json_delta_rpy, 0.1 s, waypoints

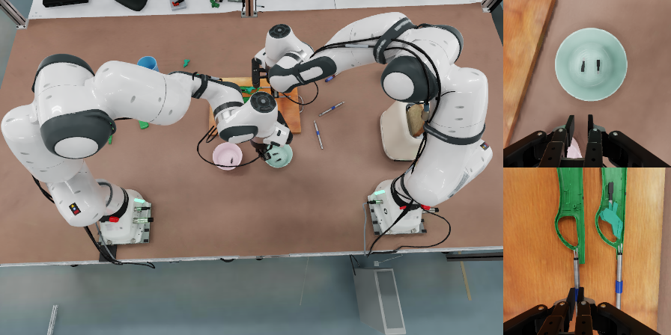R 466 -85 52, 0 -1 -100, 100 -1 0, 9. L 177 -9 106, 0 0 -100, -93 -37 0, 22. Camera -230 25 1098, 33 0 -94, -4 -100 -1

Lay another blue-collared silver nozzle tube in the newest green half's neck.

{"right": {"position": {"x": 7.2, "y": -1.0, "z": 0.0}, "rotation": {"roll": 0.3, "pitch": 0.1, "yaw": 0.9}, "grip": 0.00}, "left": {"position": {"x": 1.2, "y": -63.3, "z": -10.7}, "rotation": {"roll": 0.1, "pitch": 0.0, "yaw": -0.4}}}
